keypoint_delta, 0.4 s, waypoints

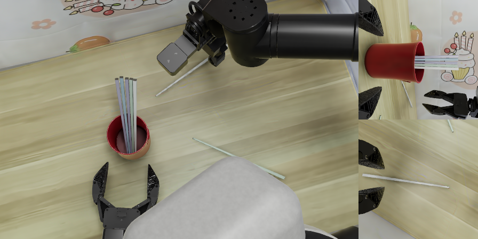R 62 1038 370, 0 100 4, -70 -3 71, 34. L -118 1074 120, 5 15 99, 100 0 -5, 92. Camera 1126, 0 98 20, 100 0 0

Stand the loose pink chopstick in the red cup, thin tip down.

R524528528491499491507501493 L500500500504500500495500500
